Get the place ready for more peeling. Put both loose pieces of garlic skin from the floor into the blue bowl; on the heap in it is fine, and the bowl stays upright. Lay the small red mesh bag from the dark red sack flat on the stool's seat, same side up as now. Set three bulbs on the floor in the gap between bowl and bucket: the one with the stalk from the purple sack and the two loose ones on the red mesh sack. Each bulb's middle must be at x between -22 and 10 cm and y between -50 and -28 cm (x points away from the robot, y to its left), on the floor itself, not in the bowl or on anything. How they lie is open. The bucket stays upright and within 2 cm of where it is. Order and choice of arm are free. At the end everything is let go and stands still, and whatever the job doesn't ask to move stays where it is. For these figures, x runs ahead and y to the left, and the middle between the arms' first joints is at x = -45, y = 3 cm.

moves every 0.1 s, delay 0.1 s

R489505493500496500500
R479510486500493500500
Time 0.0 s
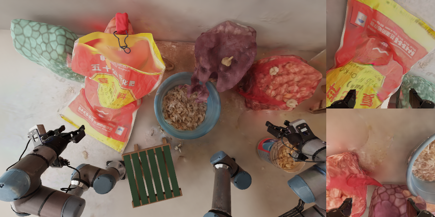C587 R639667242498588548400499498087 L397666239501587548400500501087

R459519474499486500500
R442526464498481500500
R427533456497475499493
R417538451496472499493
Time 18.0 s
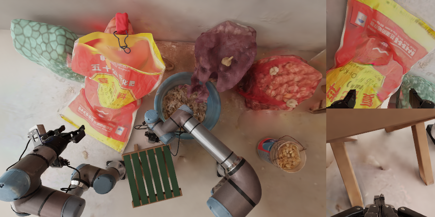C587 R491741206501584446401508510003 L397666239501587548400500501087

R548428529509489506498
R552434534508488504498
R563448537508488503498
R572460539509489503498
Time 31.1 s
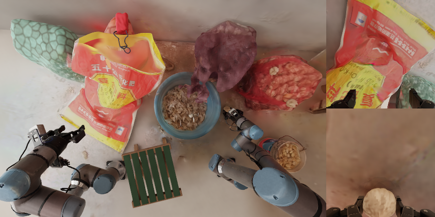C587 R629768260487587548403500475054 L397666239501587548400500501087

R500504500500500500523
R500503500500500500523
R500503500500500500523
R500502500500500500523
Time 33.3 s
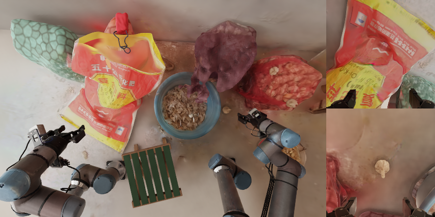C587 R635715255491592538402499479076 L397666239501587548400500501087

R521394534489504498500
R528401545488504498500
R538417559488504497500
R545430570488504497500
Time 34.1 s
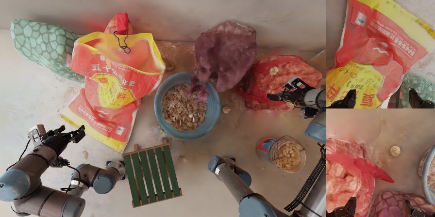C587 R653677283496598521401499485076 L397666239501587548400500501087

R556489589491503498500
R552496583491503498500
R542511569493502499500
R533523556494502499500
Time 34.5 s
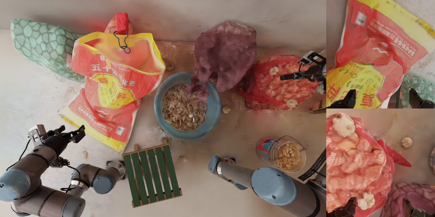C587 R667674304498599513401500488076 L397666239501587548400500501087

R522532539496501499500
R513537526
R507529516
R504520509
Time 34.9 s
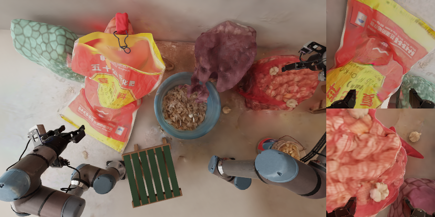C587 R672681313499599510401500488076 L397666239501587548400500501087

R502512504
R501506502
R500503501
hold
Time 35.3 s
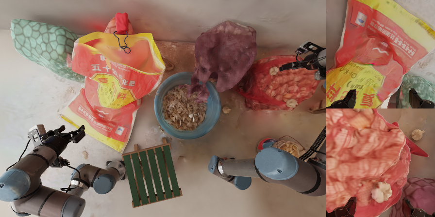C587 R673684314499599510401500488076 L397666239501587548400500501087

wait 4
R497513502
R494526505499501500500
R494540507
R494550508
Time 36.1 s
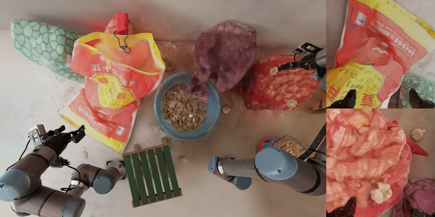C587 R672688315499600510401500489076 L397666239501587548400500501087

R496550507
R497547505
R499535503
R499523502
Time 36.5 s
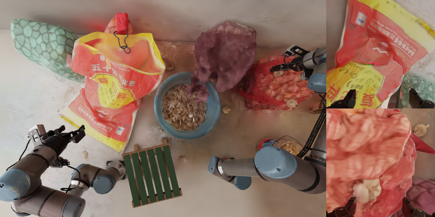C587 R671700316499600509401500489076 L397666239501587548400500501087

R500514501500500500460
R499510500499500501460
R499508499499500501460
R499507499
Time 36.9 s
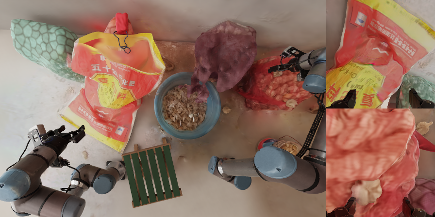C587 R672701317500599510401501490069 L397666239501587548400500501087

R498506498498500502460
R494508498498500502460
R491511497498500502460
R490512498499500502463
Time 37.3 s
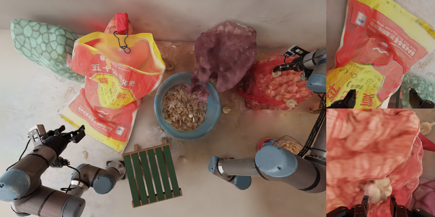C587 R675699317501599510401502490032 L397666239501587548400500501087

R488504498499500502469
R489493497498499503476
R489482497498499502484
R490472497
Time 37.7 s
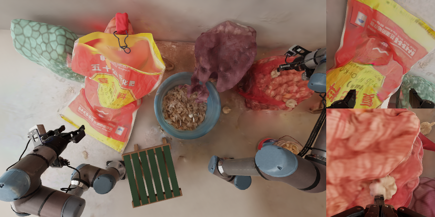C587 R674698317500600510400501490001 L397666239501587548400500501087

R494467498
R498464499
R499474499
R500483500
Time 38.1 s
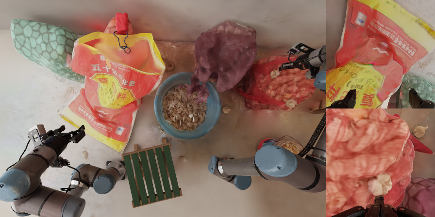C587 R672691316499600509401500490001 L397666239501587548400500501087

R500490500
R500495500
R500497500
hold
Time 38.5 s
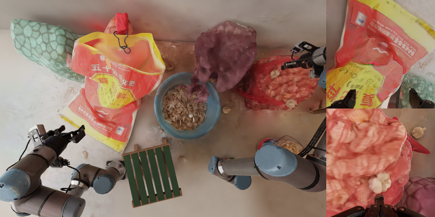C587 R672688316499600509401500490001 L397666239501587548400500501087

hold
hold
hold
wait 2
R500502497500501500517
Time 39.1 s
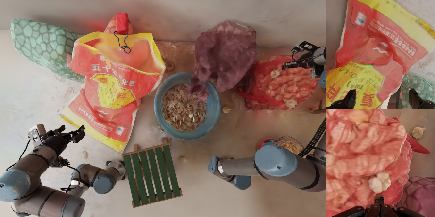C587 R672688316499600509401500490001 L397666239501587548400500501087

R501504495500501500517
R501505492500501500536
R501505490500502500536
R502504489500502500540
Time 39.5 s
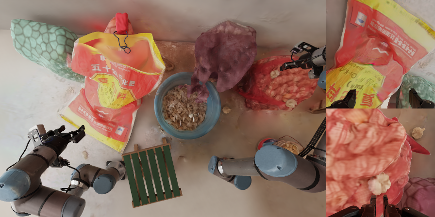C587 R672689315499600508400500490018 L397666239501587548400500501087

R502505489500502500538
R502505489500502500540
R502505489501502500537
R501510491501502500531
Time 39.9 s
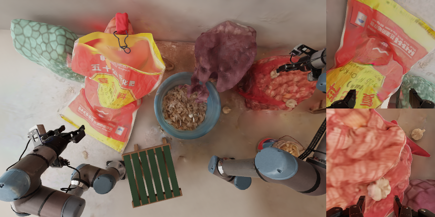C587 R672691313499600508400500492055 L397666239501587548400500501087

R501515493501501500525
R500521496501501500513
R500526498500501500507
R500521499
